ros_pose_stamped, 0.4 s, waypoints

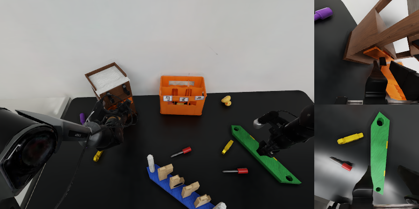R 299 -336 59, 15 8 -99, 47 -88 0, 67. L 450 195 116, 87 2 -50, 41 -58 70, 34. Camera 27 36 628, 65 3 -76, -1 -100 -4
right_pose: {position: {x: 0.2993, y: -0.3358, z: 0.0591}, orientation: {x: -0.967, y: -0.241, z: -0.080, w: 0.022}}
right_gripper: {position: 0.0672}
left_pose: {position: {x: 0.4496, y: 0.1947, z: 0.1159}, orientation: {x: 0.768, y: 0.398, z: 0.449, w: 0.222}}
left_gripper: {position: 0.0344}

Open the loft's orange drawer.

right_gripper: {position: 0.0678}
left_pose: {position: {x: 0.4562, y: 0.1953, z: 0.1128}, orientation: {x: 0.765, y: 0.403, z: 0.448, w: 0.226}}
left_gripper: {position: 0.0343}
